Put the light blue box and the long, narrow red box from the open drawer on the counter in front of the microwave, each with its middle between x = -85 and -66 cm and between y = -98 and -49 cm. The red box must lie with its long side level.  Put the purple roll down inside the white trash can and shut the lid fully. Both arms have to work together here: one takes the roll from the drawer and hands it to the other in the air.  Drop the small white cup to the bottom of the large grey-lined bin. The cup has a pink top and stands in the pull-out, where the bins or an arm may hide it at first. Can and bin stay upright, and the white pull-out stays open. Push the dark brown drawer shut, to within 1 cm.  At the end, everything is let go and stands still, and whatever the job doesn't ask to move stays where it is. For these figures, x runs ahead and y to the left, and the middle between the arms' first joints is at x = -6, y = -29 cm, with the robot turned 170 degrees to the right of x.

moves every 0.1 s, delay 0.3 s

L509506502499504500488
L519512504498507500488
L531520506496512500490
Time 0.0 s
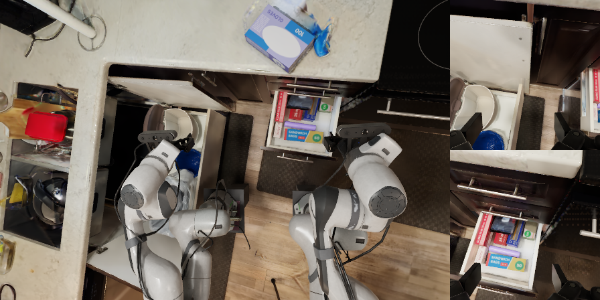C604 R549713262499589546600499504088e536666112 L402707261499586551600501500088e421666109

L541525508496515500500
L544526510496516500500
L545527510496517500500
L545527510496517500500
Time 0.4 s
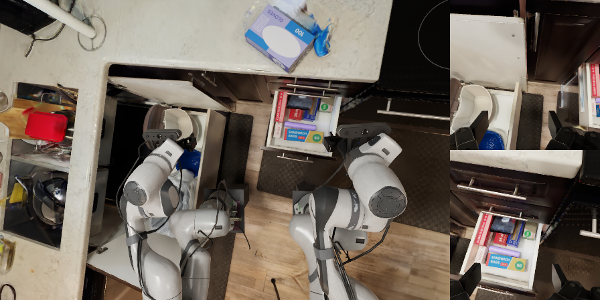C604 R549713262499589546600499504088e536666112 L406711261501588548600502494076e419665110

L545528510496517500500
L533520508498513500500
L533521507498513501500
L535522506497514501500
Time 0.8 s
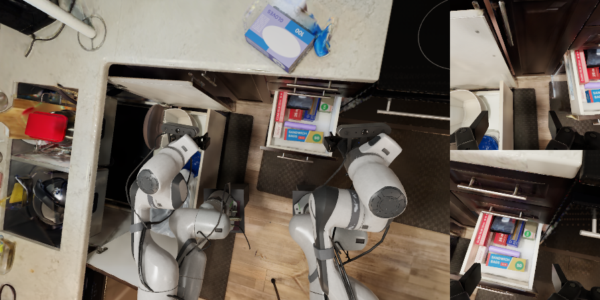C604 R549713262499589546600499504088e536666112 L420720264509590542597501476076e412660116

L541526506497516501500
L533520505498512500500
L534523505498513500500
L535524504498514501500
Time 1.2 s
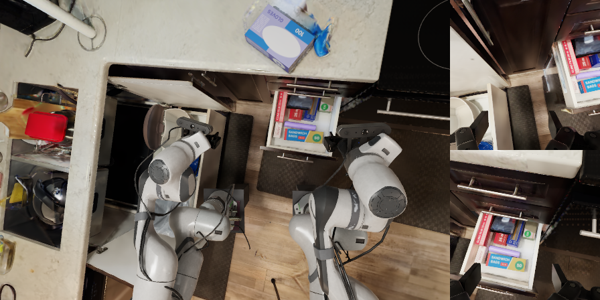C604 R549713262499589546600499504088e536666112 L429726266513592537593502464076e408655122

L540528504497516501500
L532522503498512501500
L533524504498512501500
L534525504498514501500
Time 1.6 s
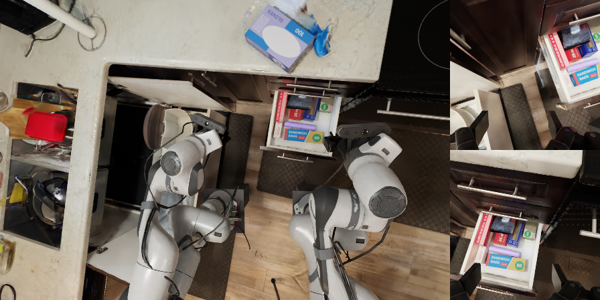C604 R549713262499589546600499504088e536666112 L438733267516593532588502452076e405650129

L539528504497516502500
L531521504498512501500
L532522504498512501500
L534523505498513502500
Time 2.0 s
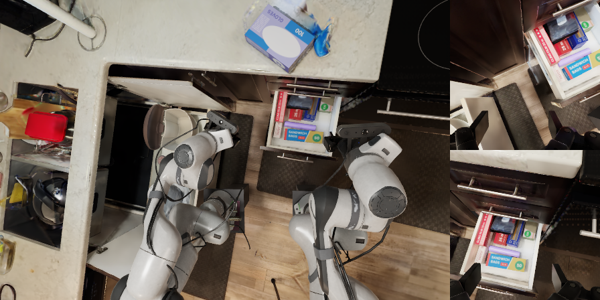C604 R549713262499589546600499504088e536666112 L446740267518594528582502442076e404646137

L539527505498515502500
L531521505498512501500
L532523505498512501500
L533526505498513502500
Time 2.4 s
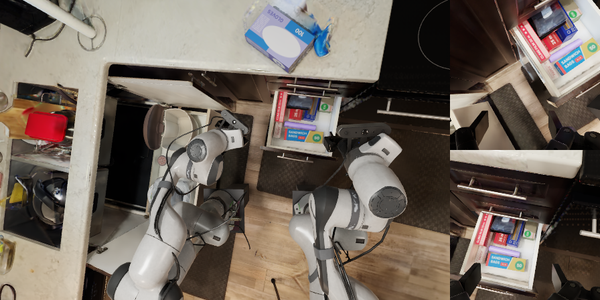C604 R549713262499589546600499504088e536666112 L454747267518596523574502433076e405642147

L537530504498515502500
L530523504498511501500
L530525505498512501500
L531527505499513502500
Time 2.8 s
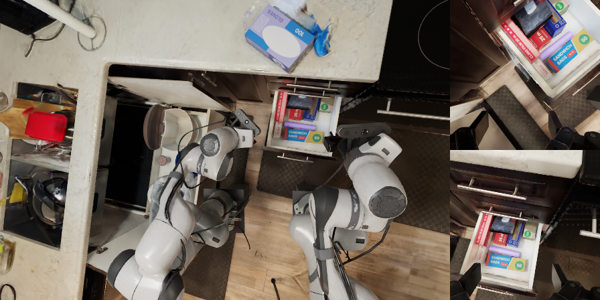C604 R549713262499589546600499504088e536666112 L462755267519596519565502424076e408639157

L535532504499514502500
L529525503499511501500
L530528503499511501500
L531530504499512501500
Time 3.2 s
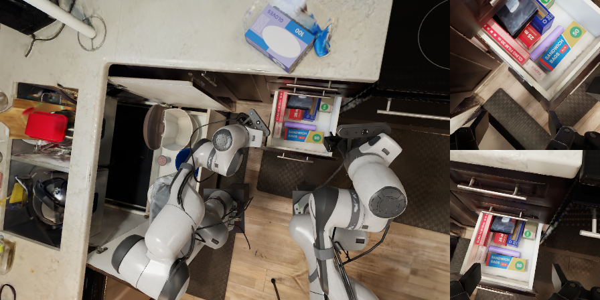C604 R549713262499589546600499504088e536666112 L471764267518597514553502416076e414638169

L534534503499514502500
L527527503499511501500
L528529503499511501500
L529531503500512501500
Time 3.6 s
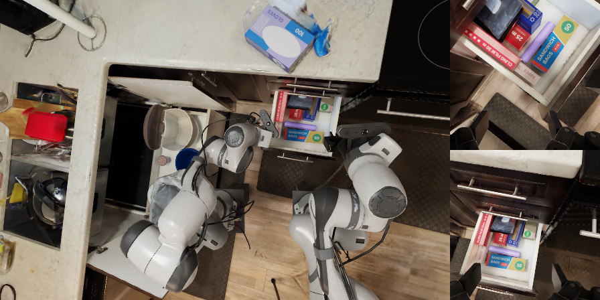C604 R549713262499589546600499504088e536666112 L478773267518598510543502410076e421638179

L532535502500514502500
L526528502500510501500
L527531502500510501500
L528533502500511501500
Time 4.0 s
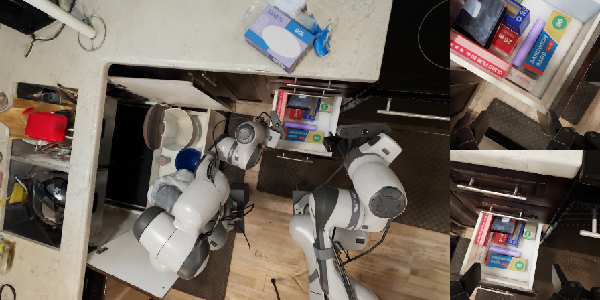C604 R549713262499589546600499504088e536666112 L484781267517598508534502406076e427640187

L531537501500513501500
L526529501500510501500
L526532501499510501500
L527534502499511501500
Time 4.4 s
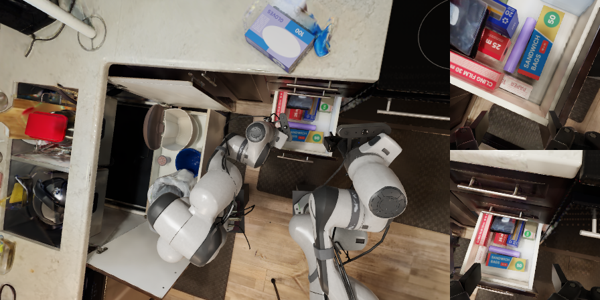C604 R549713262499589546600499504088e536666112 L491790266515599506524502403076e435643195

L529539501500513500500
L524530502500510500500
L523533501500510500500
L523534502500511500500
